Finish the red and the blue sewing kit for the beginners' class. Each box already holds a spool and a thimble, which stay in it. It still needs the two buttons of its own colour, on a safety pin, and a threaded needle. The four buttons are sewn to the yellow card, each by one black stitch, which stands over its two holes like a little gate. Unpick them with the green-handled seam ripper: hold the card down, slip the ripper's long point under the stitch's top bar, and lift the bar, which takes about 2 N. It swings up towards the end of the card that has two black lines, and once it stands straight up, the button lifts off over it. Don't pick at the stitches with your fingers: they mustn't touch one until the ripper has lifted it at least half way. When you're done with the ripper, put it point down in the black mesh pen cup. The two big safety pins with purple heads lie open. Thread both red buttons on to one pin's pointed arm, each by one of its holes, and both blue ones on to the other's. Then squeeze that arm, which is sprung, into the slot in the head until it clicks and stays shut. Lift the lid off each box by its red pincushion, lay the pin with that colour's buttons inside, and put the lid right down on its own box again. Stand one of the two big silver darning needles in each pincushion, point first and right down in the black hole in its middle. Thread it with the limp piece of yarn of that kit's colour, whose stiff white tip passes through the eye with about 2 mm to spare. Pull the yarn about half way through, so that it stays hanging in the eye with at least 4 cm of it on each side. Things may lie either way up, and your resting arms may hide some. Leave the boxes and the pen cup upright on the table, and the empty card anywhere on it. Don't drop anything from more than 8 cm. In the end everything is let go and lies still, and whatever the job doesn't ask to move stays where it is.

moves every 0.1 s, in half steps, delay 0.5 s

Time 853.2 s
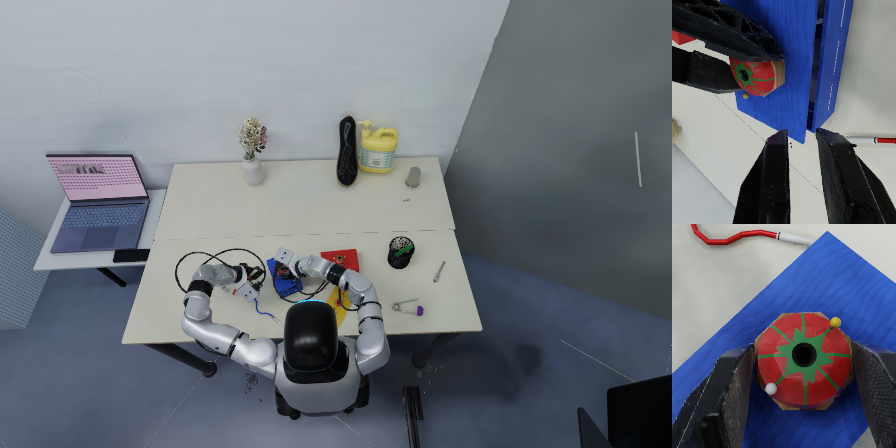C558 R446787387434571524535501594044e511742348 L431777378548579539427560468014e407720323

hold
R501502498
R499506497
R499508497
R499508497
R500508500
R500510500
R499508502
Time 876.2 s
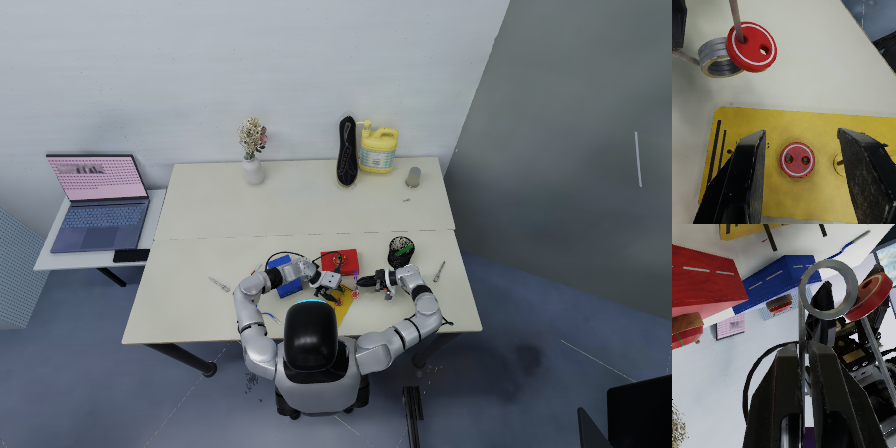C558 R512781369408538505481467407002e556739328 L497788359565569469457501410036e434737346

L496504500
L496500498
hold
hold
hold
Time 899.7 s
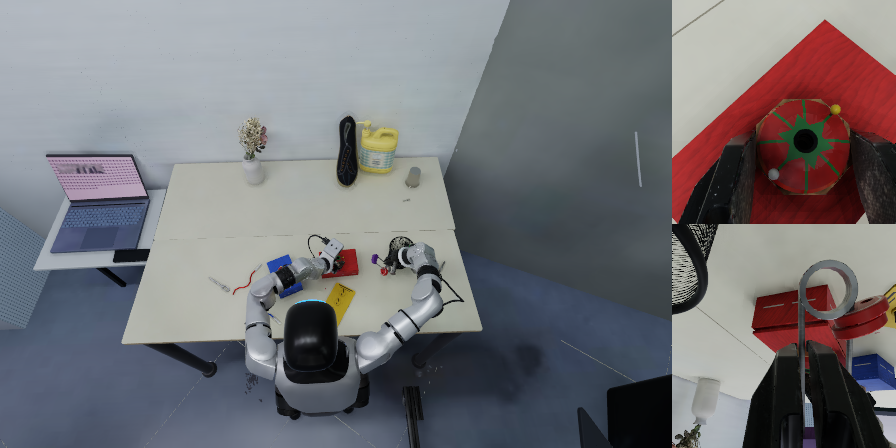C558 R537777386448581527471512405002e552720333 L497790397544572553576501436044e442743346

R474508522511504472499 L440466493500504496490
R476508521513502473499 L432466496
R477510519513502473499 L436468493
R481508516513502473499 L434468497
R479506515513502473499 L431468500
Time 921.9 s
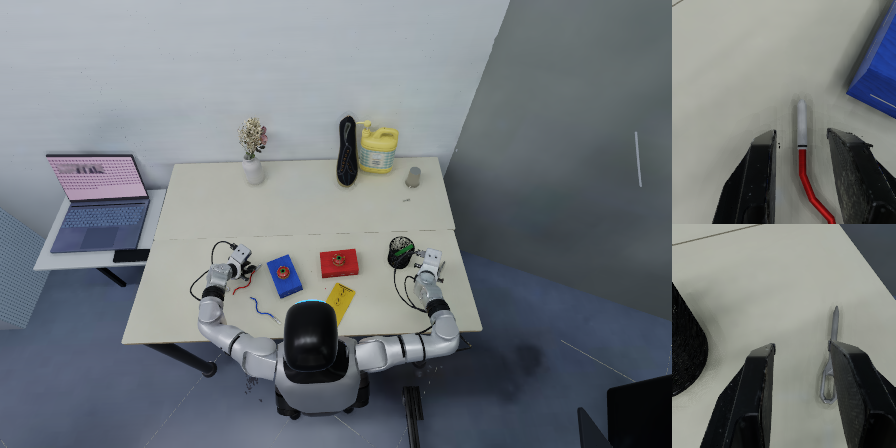C558 R578780387534561571593491464024e563732312 L419794394540575553580500439025e410741328

R529506499501510503500
R528492505504508500500
R523498501502508501500
R519498501502506501500
R519500501502506501500
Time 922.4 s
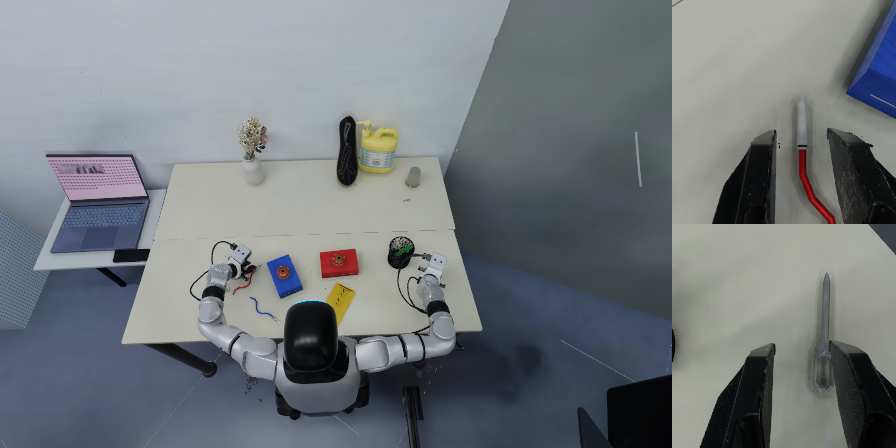C558 R582789385534567566590497457024e563738313 L419794394540575553580500439025e410741328

R519502501501506503500e495518502
R516500502502506501500e496518500
R520486504503506499500
R518482503503504497500
R513486501
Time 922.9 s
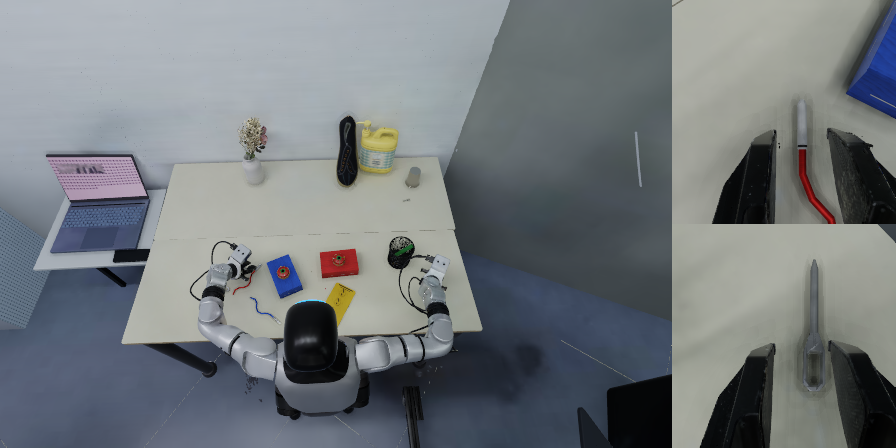C558 R584792385536568564588498453024e562742314 L419794394540575553580500439025e410741328

R514484503505504498500
R514486503
R512488503
R508492501
R504494502
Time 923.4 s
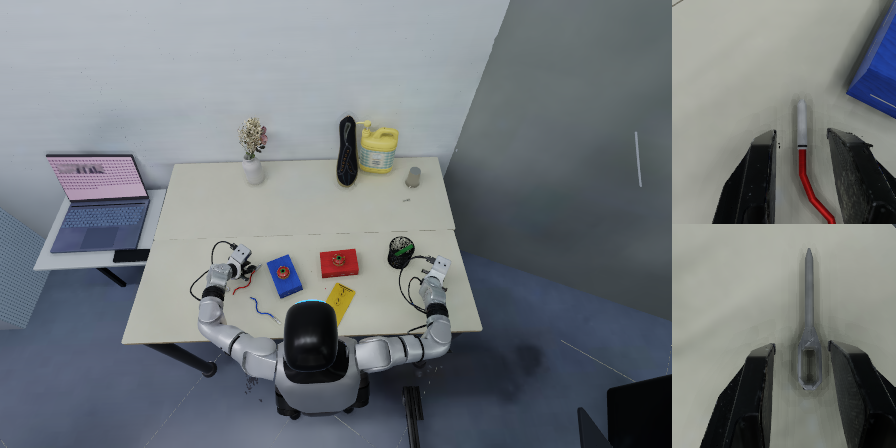C558 R585794384535570562587499452024e561745314 L419794394540575553580500439025e410741328

R502496501
hold
hold
hold
hold
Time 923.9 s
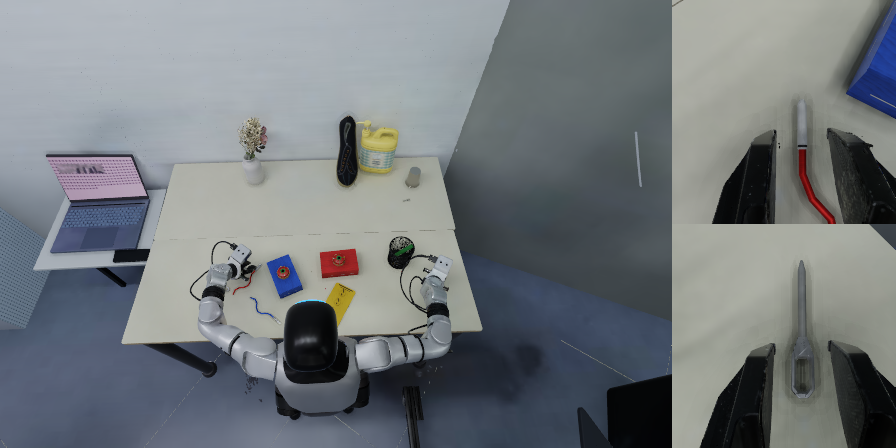C558 R587793385537568563587499450024e561744314 L419794394540575553580500439025e410741328

R509510515 L503522499498502499500
R518518525 L504538500
R520524519496502498500 L504538500499504502500
R521530506493502497500 L497532501
R513532505494502500500 L500530500
R508530506 L503530499
R508524501 L498520499
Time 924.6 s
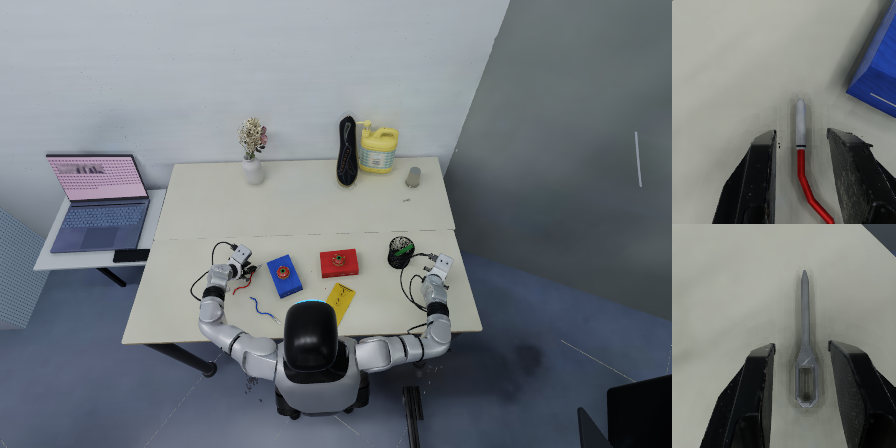C558 R587792387536567565587501450024e561745315 L420796394541575552580499439025e410742328

R503522499 L501512498
R500520500 L499506497
R497522501 L502506496
R495522502 L502506496
R496520500 L500506496
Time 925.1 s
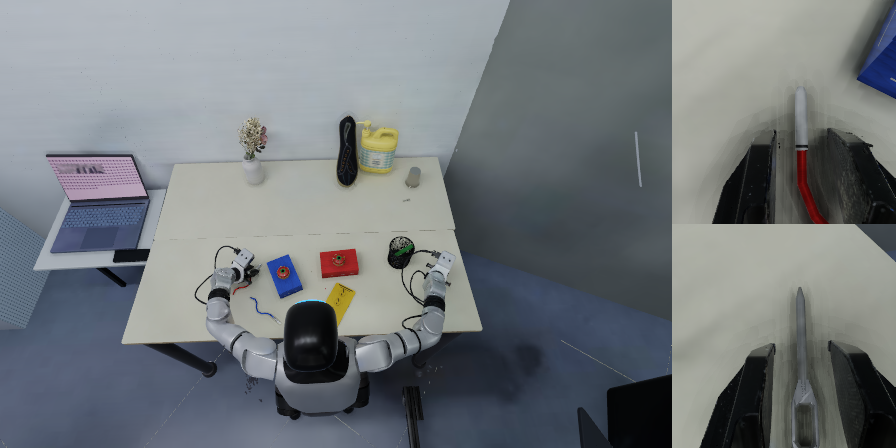C558 R591796390538567563585500448024e557748322 L420802394541575552579499439025e413746330

R496512498 L502506496
R496508500 L501506498
R495506502 L501504498
R496506500 L500504496
R493506501 L502504496
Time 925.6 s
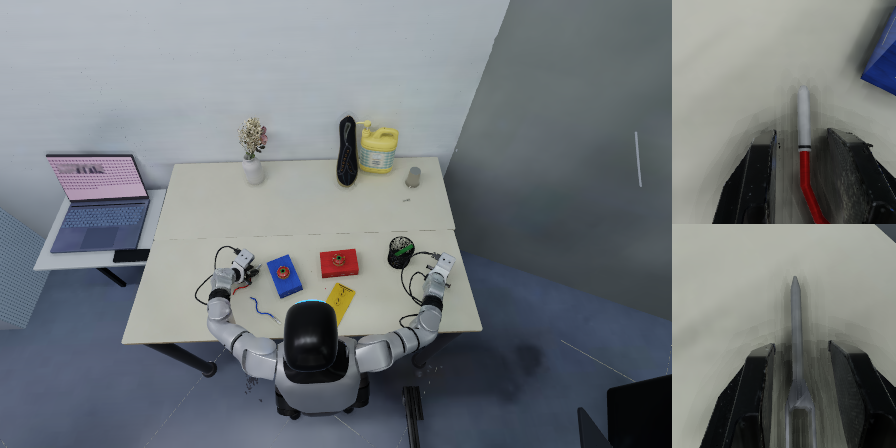C558 R592800390538568563585500448024e555749324 L420803394541575552579500439025e414747330

R493506501 L499504497
R495504502 L499504497
R495502502 L499504497
L499504497
L499504497
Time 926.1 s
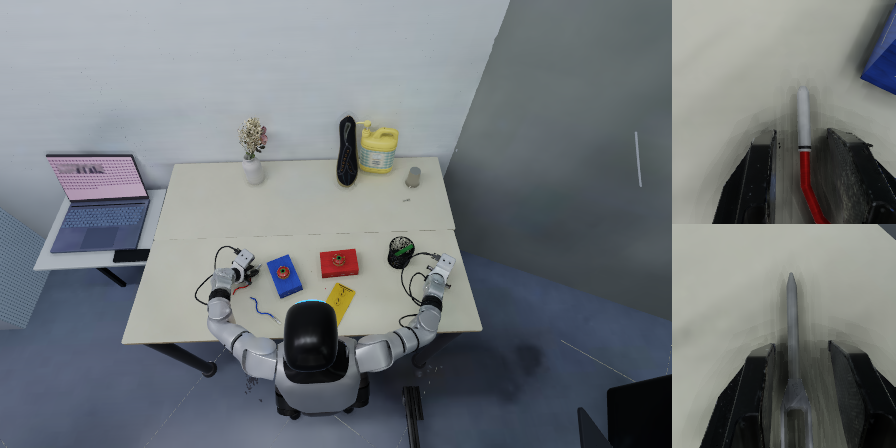C558 R592801390539568563585500447024e555750324 L420803394541575552579500438025e414747330

L501504498
R500502500500500500477 L499502497498500499476
R500504500500500500477 L499500497498500499476
R501504498500500500490 L504502495498502499488
L506502496
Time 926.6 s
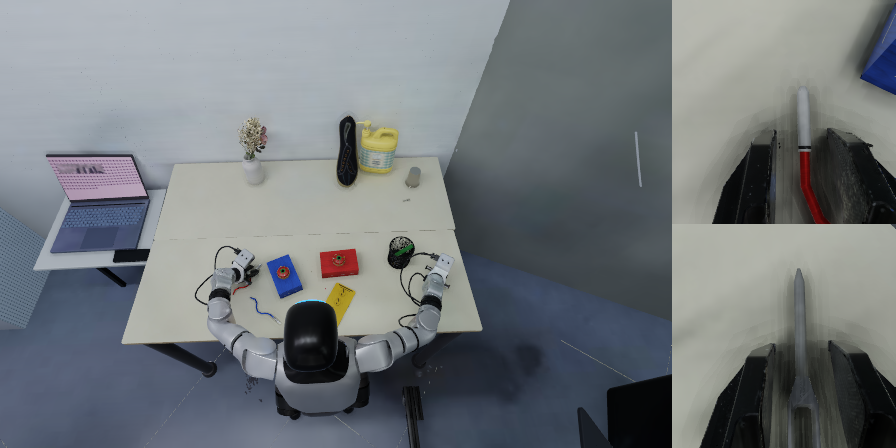C558 R591801390538568563586499449024e555750324 L420803394541575552579500438025e414747330

L503502497
R501504498
hold
R501504498
R499502497
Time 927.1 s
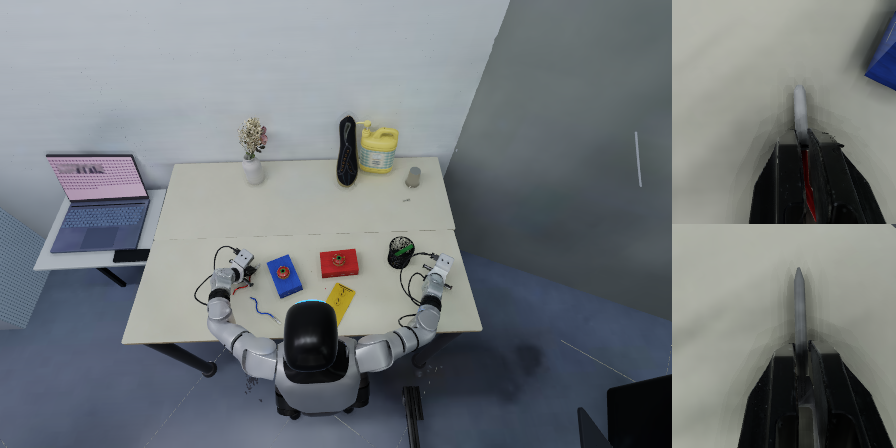C558 R591801391538568563586499449005e554750324 L419803394540575553579501439005e414747331

hold
hold
hold
R497464497500498496497 L506460500500502500496
R495426496503496493497 L509418504502506501496
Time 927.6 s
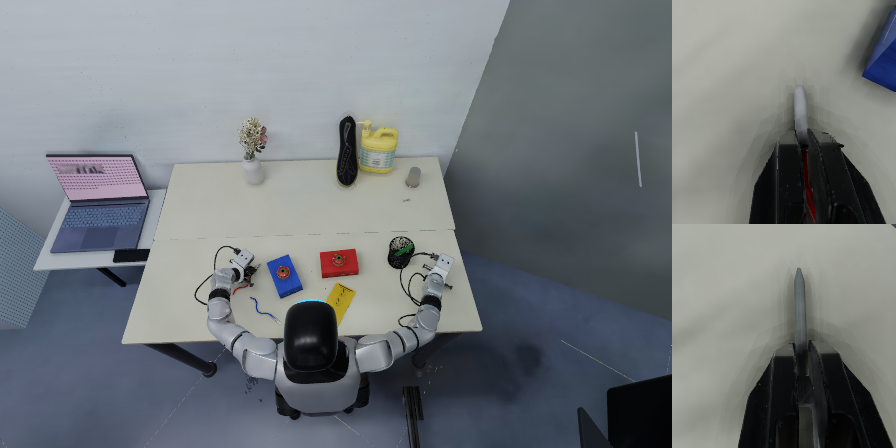C558 R591801391538567563586499449005e555750324 L420803394541575552579501438005e414746330

R479424504510488487497 L529400514511516500496
R477428514518486482497 L536400528519520501496
R477448514519486480497 L539420527519520501496
R482446512522486477497 L539420527522524505496
R482442512525484471497 L539418527524526504496
R488446514521486474497 L531430524523522503496
R481442516524484473497 L538430524523524503496
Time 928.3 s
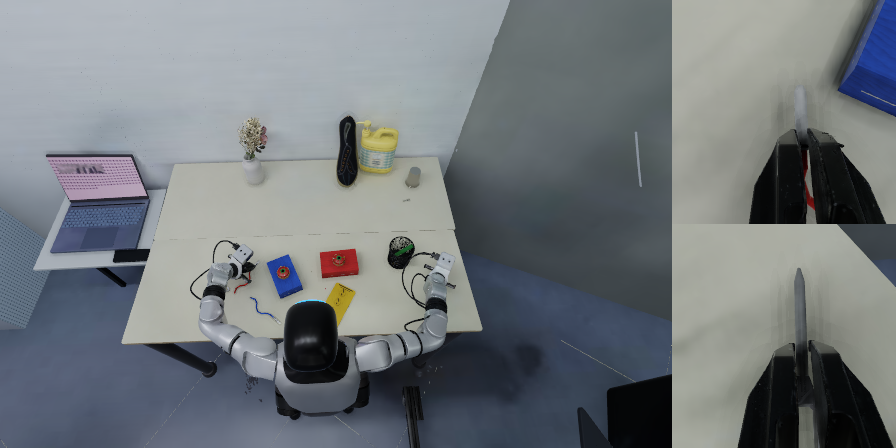C558 R591794388540566564588493452005e559746318 L421792394542576550575502434005e410740329

R480440511526482469497 L546424525526530504496
R475438507525478465497 L556422527530534506496
R469434511528476464497 L564428524531536504496
R468436511526476463497 L566438518531536504496
R466438510526476463497 L569440517533538505496
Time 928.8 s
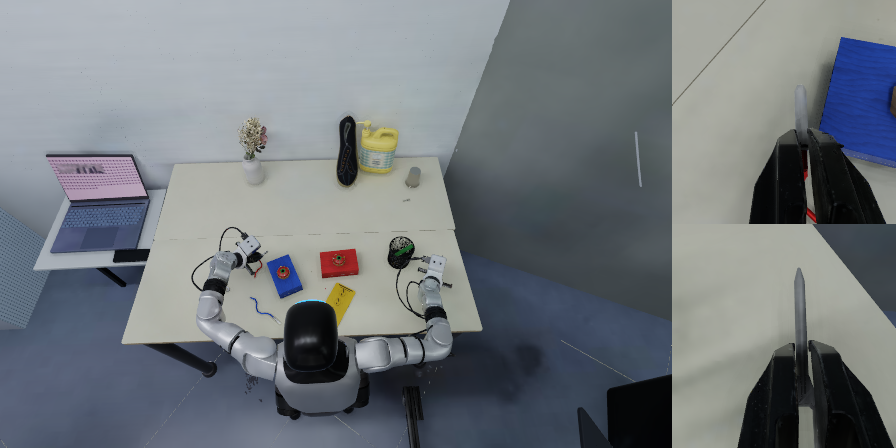C558 R586787388542552574591482462005e562744311 L430780397550572549562510422005e410735330

R466440510526474463497 L570448514533538505496
R464442509526474463496 L573454511533538505496
R462444508527474461496 L573462506533536505496
R460446507524474462497 L576466505533536505496
R459450505524474462496 L583472504533536503496e523514518
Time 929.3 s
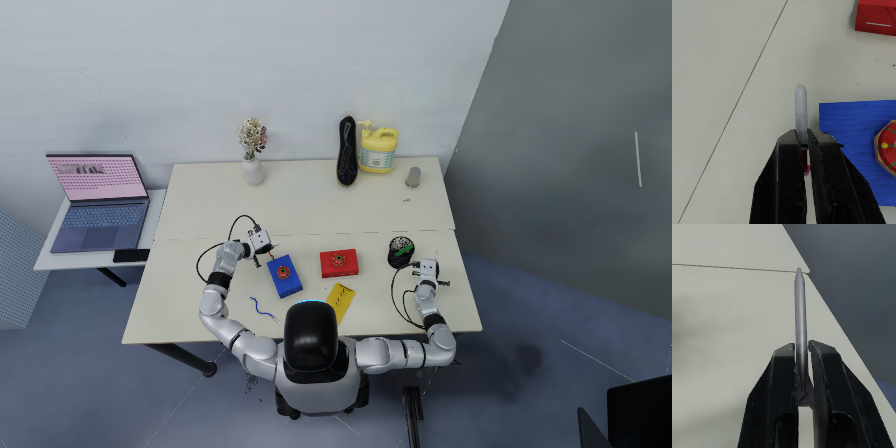C558 R580778388539531587589464473005e563743307 L441770400558567545540525412005e413733333

R462454504521476463496 L585476503533536503496e527518520
R464456505521476463496 L586478501534536501496
R462460504521476465496 L585482498533534503496
R474466505516484476496 L558480500524522499496
R474470505515484478496 L559484498524522499496
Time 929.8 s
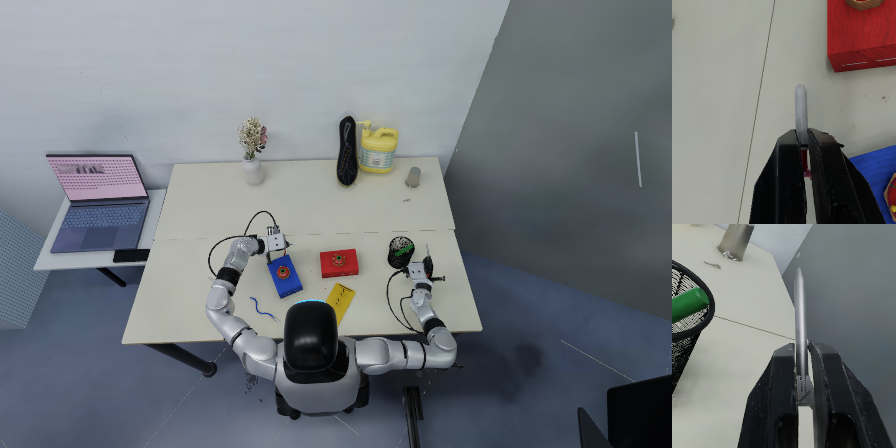C558 R572770389526508596581444483005e563743306 L456768400566564539512542410005e417734336

R472470504516482476496 L572484497524524499496
R475470503516484476496 L571484496524524499496
R471472503515482474496 L537476504519512497496
R466468503517480470496 L514472508513504495496
R459466505518476466496 L510470506509502495496
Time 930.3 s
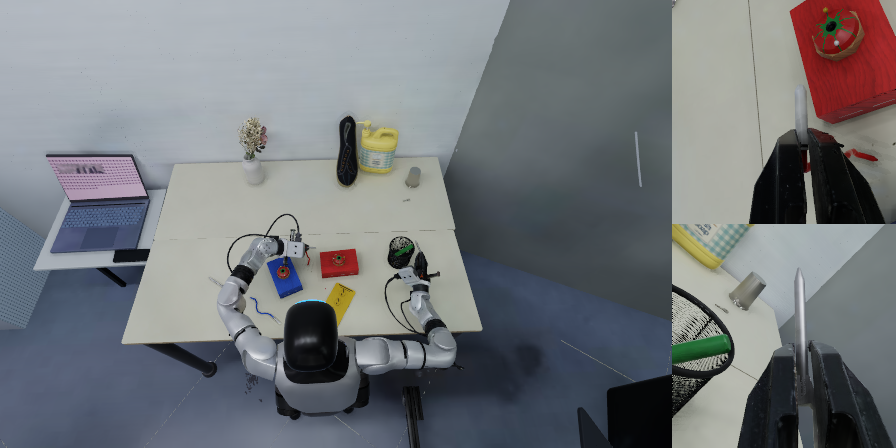C558 R564764389511493599569429487005e563743306 L471770398572562532490554417005e422738340

R459468505519476464496 L510470506507502494496
R459470505519476464496 L510470506507502494496
R459474505519476464496 L510468506507502492496
R457476504519476464496 L509474504507502494496
R458478502519476464496 L507482503504502495496
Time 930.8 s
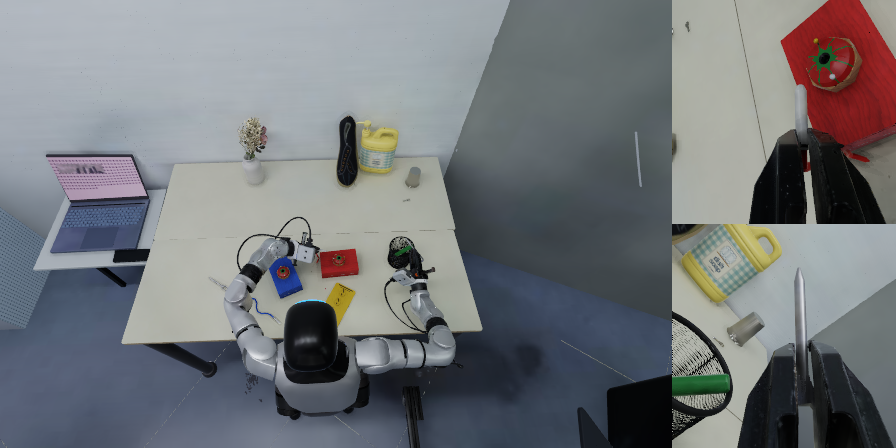C558 R557759390493483598554417489005e563743308 L480772397574561529480561423005e426739342

R458480502517476464496 L504488502
R460482503516476466496 L501494503
R460482503516478466496
R460486503516478466496
R460486503517478464496
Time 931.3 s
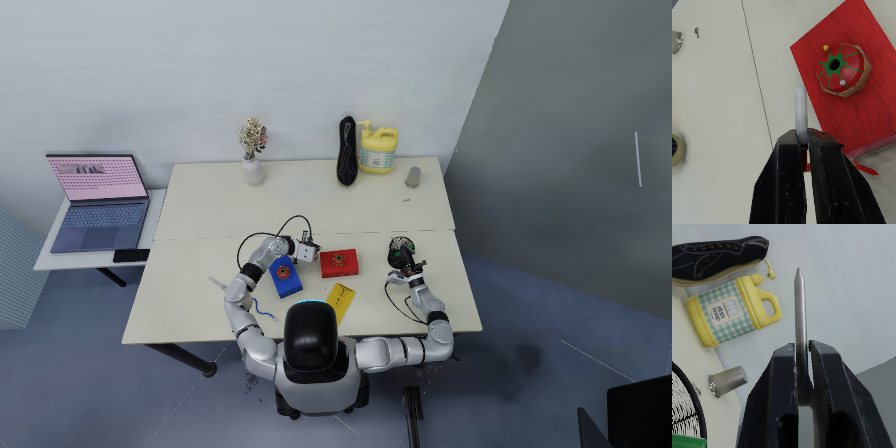C558 R547755391468476592532406486005e562743311 L481769397575559530480563425005e426739342

R461486506517476464496
R462490504516478466496
R464494505514478465496
R464494503516478466496
R464496505516478466496
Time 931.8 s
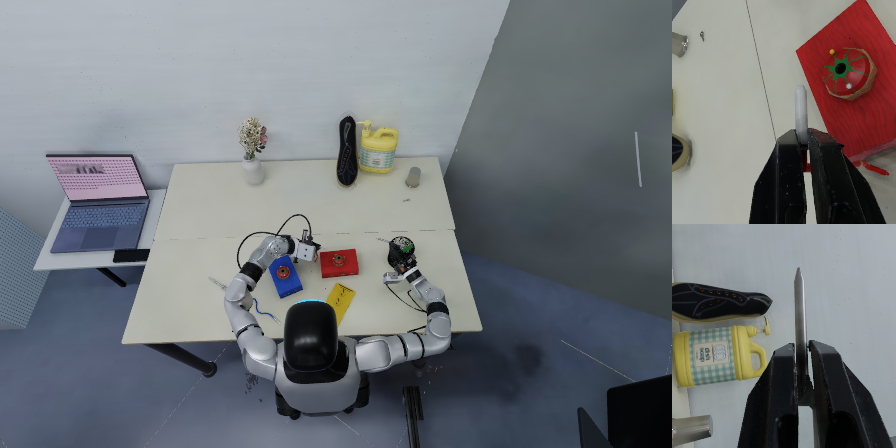C558 R538752391448477582511403480005e561743316 L481768398575558530480564426005e427739343

R464498503514478465496
R464500505514478465496
R466500503516478466496
R465502505516478466496
R466504503517480464496
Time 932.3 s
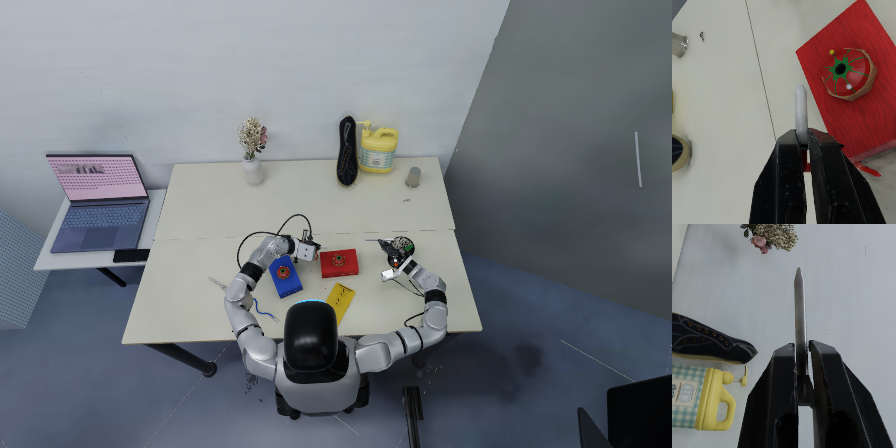C558 R528751393427487567486407466005e559740323 L481768398575558530480564426005e427739343

R468504504517480464496
R468504504519478464496
R465504505518478466496
R470508505519480464496
R470508505518478466496
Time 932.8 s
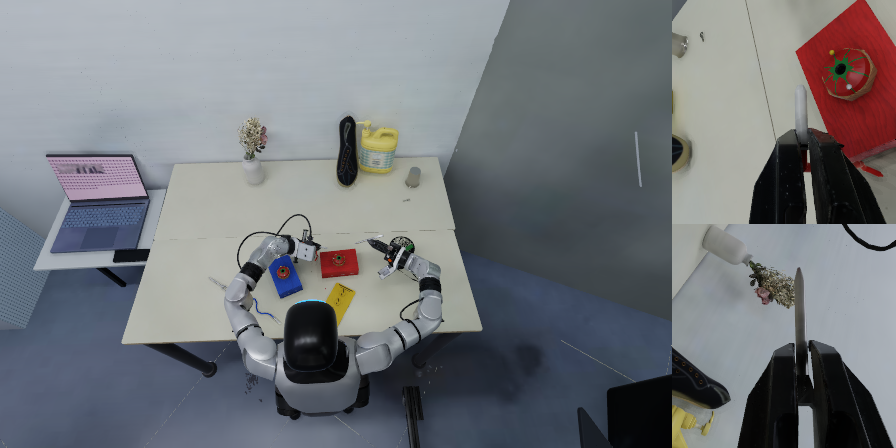C558 R520752393414502552469418452005e555737329 L481768398575558530480564426005e427739343

R468508504518478466496
R470510505519478464496
R474512505519478464496
R472512506521478465496
R472514504521478465496
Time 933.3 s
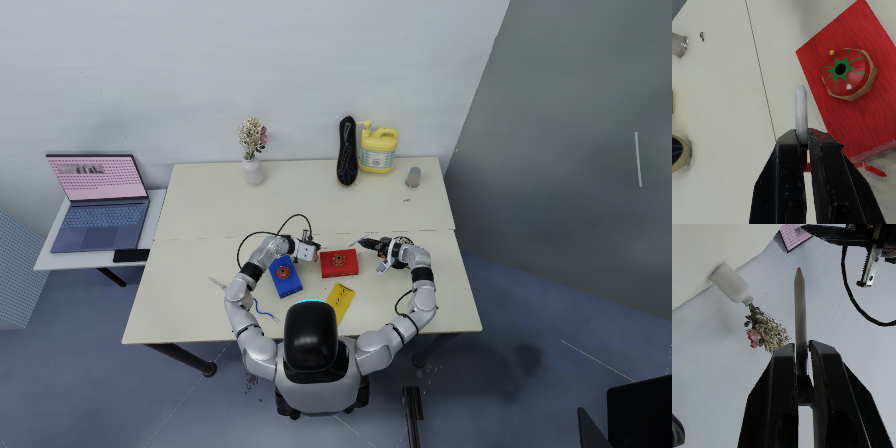C558 R513755394410521538458436436005e552734335 L481768398575558530480564426005e427739343

R474516505521478465497
R472516504521476465497
R474516505521476465497e473472517
R477518504521476465497e474470515
R475520503520476467497
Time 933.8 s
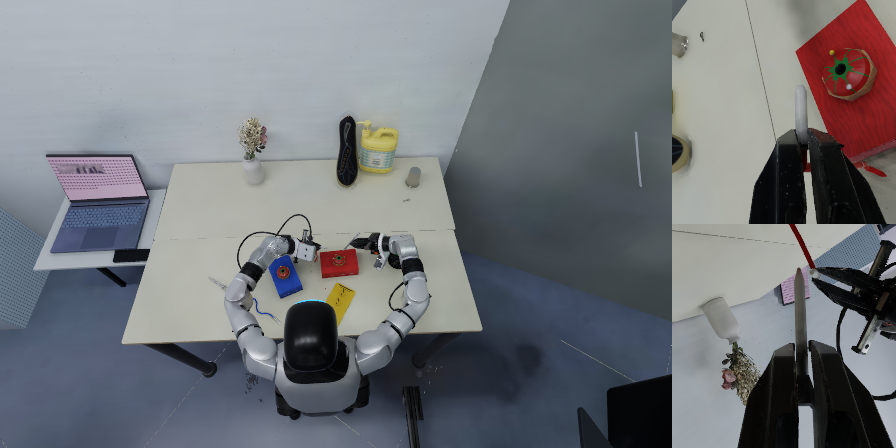C558 R507759395413541527455457421005e547731339 L481768398575558530480564426005e427739343

R478528502517476468497
R481522503519478469497
R485510505515484478497
R493510506510492487497
R491508505507494492497
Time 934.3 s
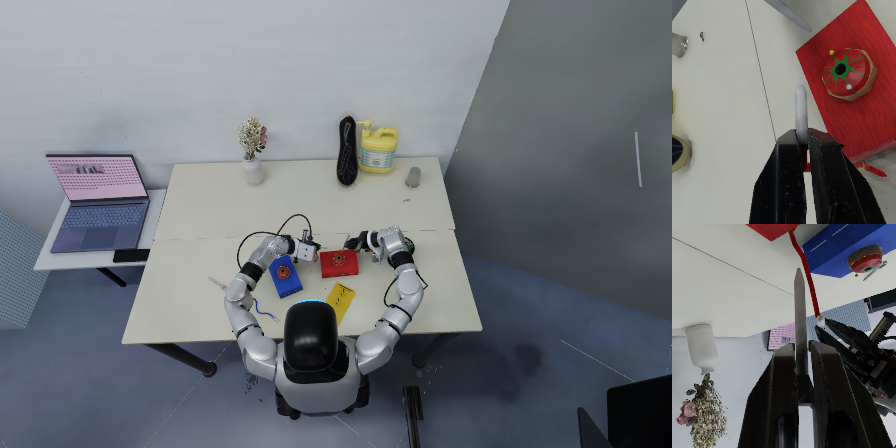C558 R503763395422559520461479410005e543727343 L481768398575558530480564426005e427739343

R493506508509496495497
R494504508509496495497
R491504505507496494497e485486505
R493506506507496494497e484484507
R493500508505498498497
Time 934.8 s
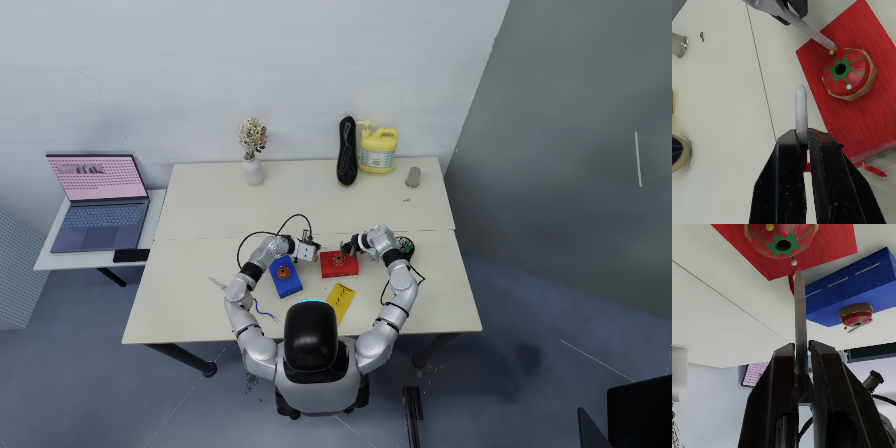C558 R500770394432572514473493404005e539725345 L481768398575558530480564426005e427739343

R495498507
R497488512
R497484512
R495484511
R496484509
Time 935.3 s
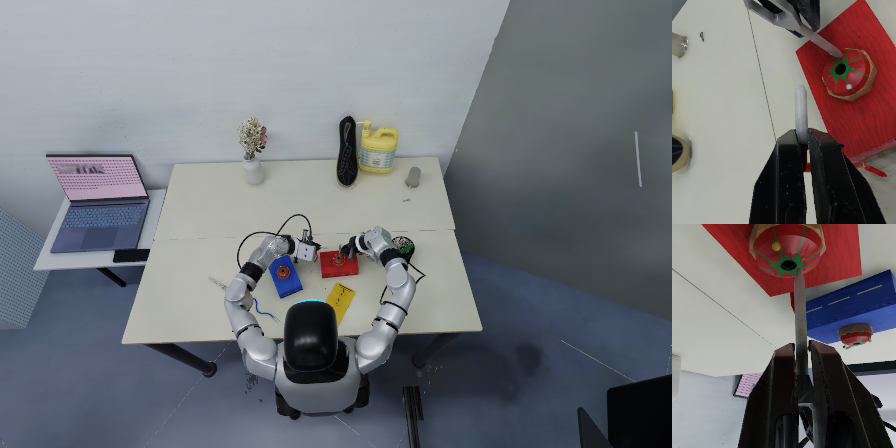C558 R499774394436575514477498403005e537724345 L481768398575558530480564426005e427739343

R497488507
R500492506
R500496504
hold
hold
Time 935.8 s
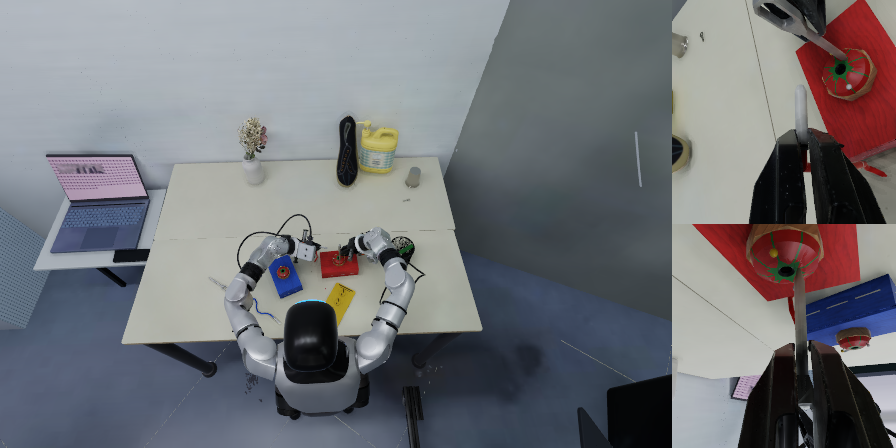C558 R499775394436575513477498403005e536724346 L481768398575558530480564426005e427739343

hold
R494498500500502500497
R491498501499506502497
R492498499
hold
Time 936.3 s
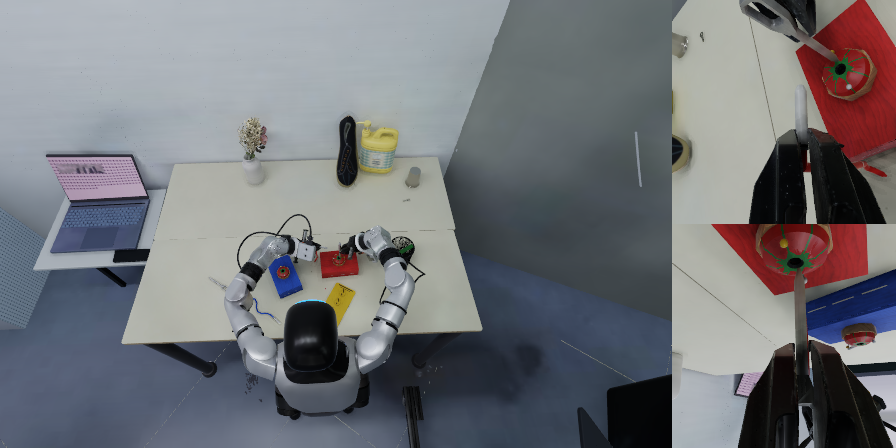C558 R499773395436575515476499403005e536724346 L481768398575558530480564426005e427739343

R500506500
R500512500
R500518500
R502520501e492498503
R502522501e490496503
R506526500
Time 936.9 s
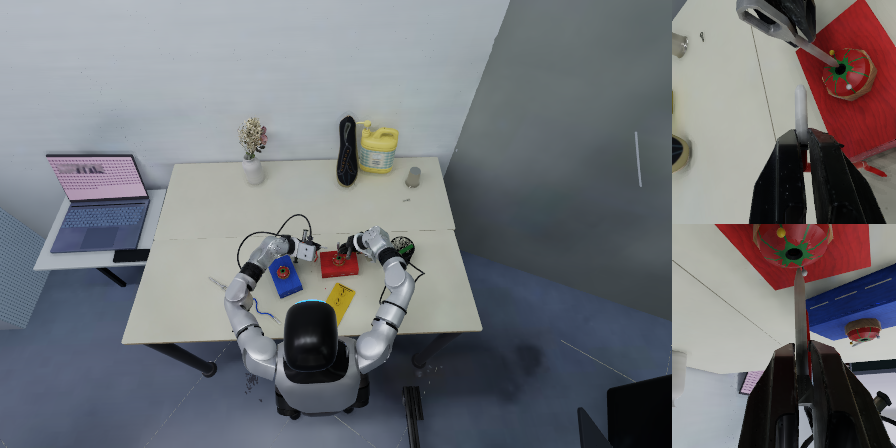C558 R498773395435575517474499404005e536723346 L481768398575558530480564426005e427739343

R510524502
R509530499
R510536496498504495497
R513540495496504494497
R512542492494504493497
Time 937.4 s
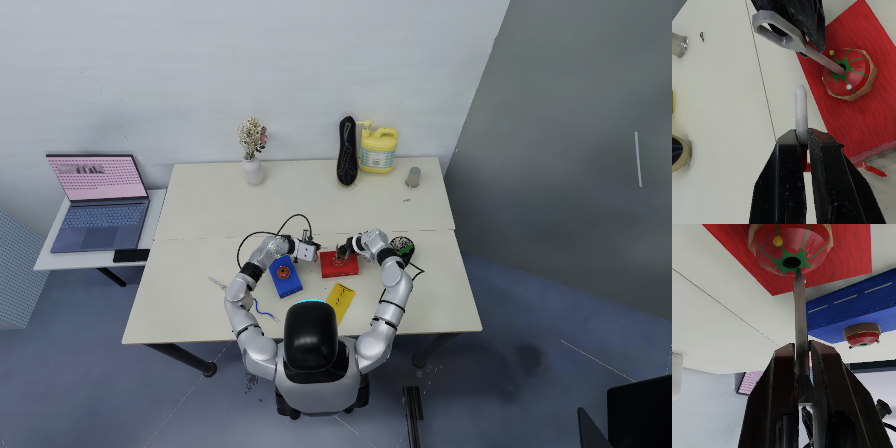C558 R497775396434574516475499403005e535724346 L481768398575558530480564426005e427739343

R513540488492502493497
R520536489490502492497
R521536487490502492497
R522534488490504492497
R521534487490504492497
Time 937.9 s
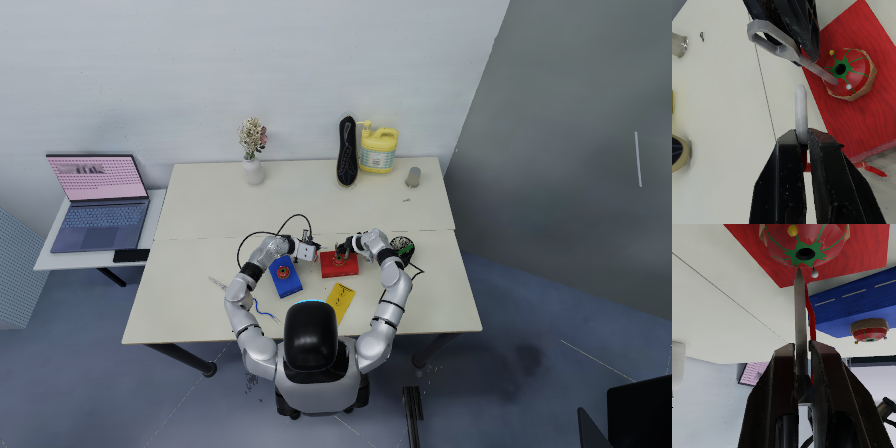C558 R495776397432571520475502403005e534724347 L481768398575558530480564426005e427739343

R521534487489504491497
R521534487489502491497
R521534487490504492497
R521534487490504492497
R521534485490504492497
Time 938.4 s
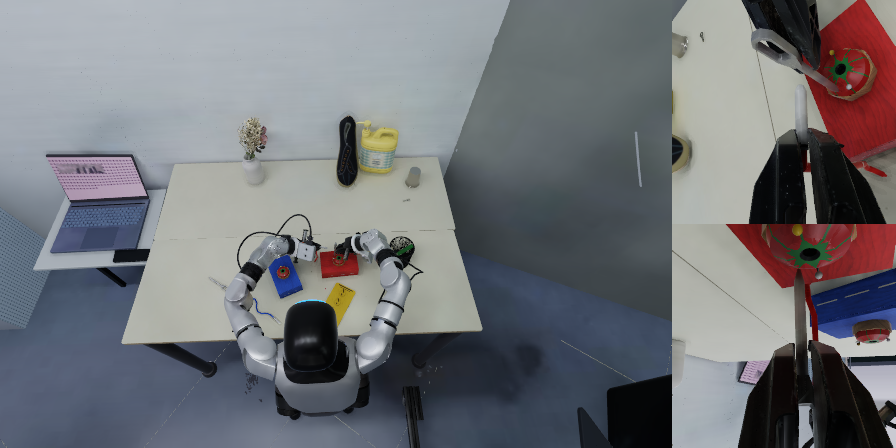C558 R495776398432571520475503403005e534725347 L481768398575558530480564426005e427739343

R521534487490502492497
R519534484489502491497
R515522489492502493497
R513512490494502493497
R507502492495500496497
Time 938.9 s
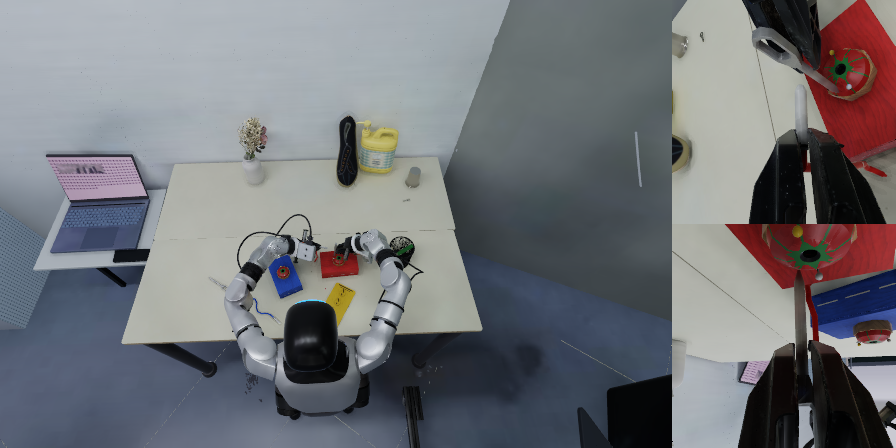C558 R495776398432571520474503403005e534725347 L481768398575558530480564426005e427739343

R504494495
R501486498498498499497
R499480502502500501497
R505484498501500498497
R513490495497502497497
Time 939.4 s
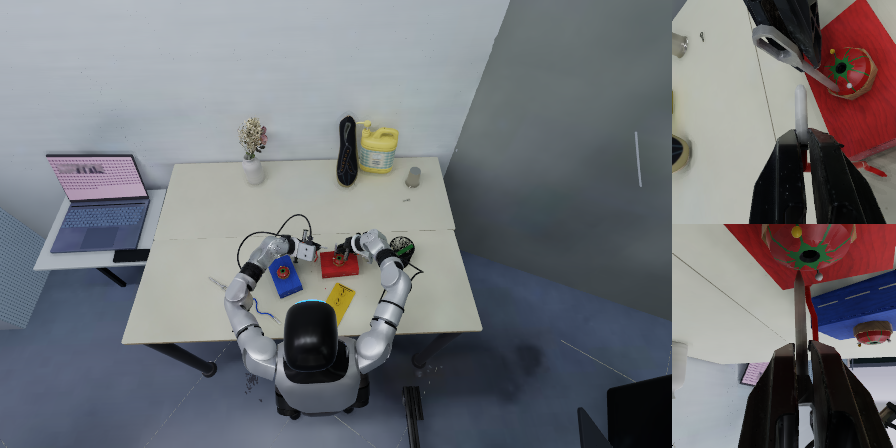C558 R495776397433571520474503404005e534725347 L481768398575558530480564426005e427739343

R509498493495500496497
R514504493493502495497e496488500
R515506491494502493497
R511512494495502496497
R507518494
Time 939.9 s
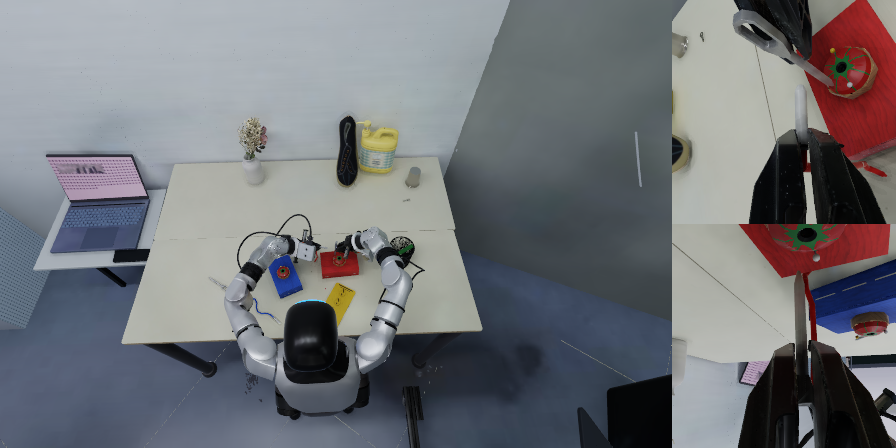C558 R495773397433572520474502403005e534722346 L481768398575558530480564426005e427739343

R505514498
R506510500
R506508500
R506508500
R506508500
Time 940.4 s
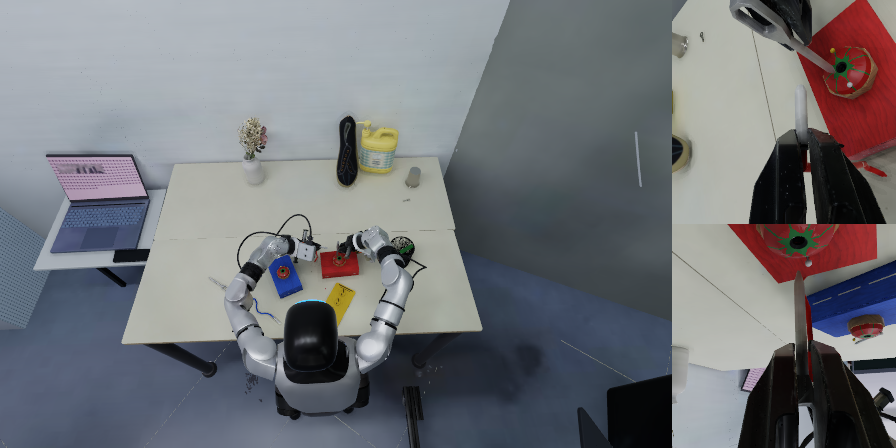C558 R497772396435574518473500404005e534720346 L481768398575558530480564426005e427739343

R506508500
R504504500
hold
hold
hold
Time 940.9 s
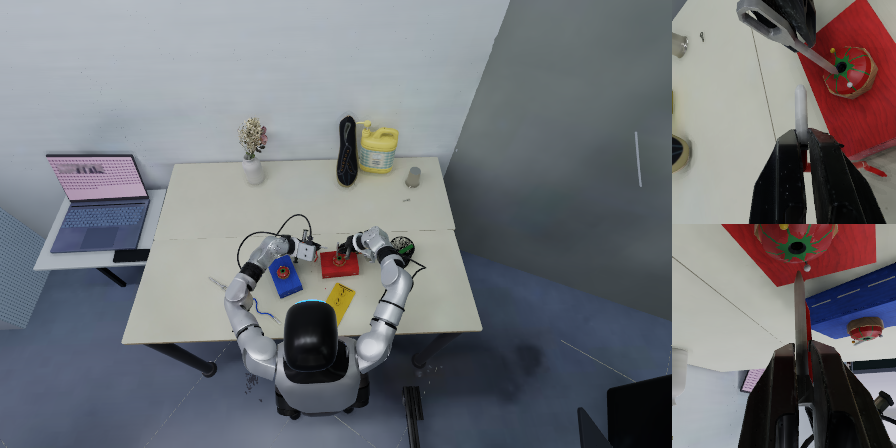C558 R497773396435574518473500404005e534721346 L481768398575558530480564426005e427739343

hold
R501500498499504497497
R503500497498508495497
R506500496497512492497
R506500496497512490497
R503504497497508492497
R502508496497504497497
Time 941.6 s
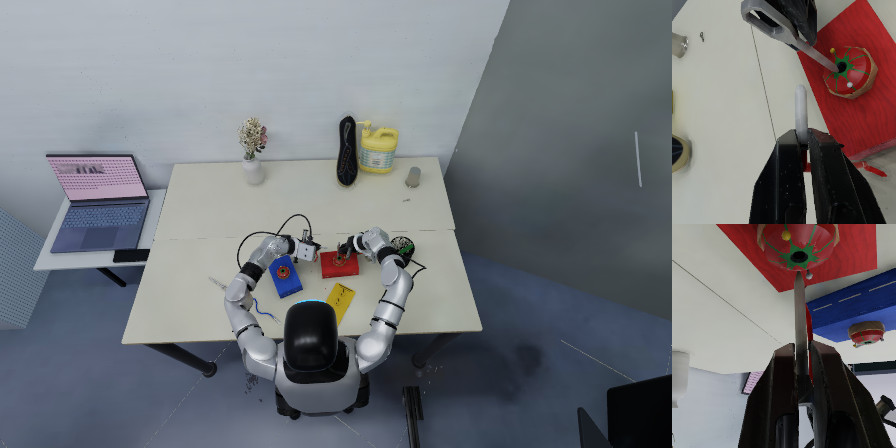C558 R498774396436575518473500404005e534721346 L481768398575558530480564426005e427739343

R500506500
hold
hold
hold
R497504501
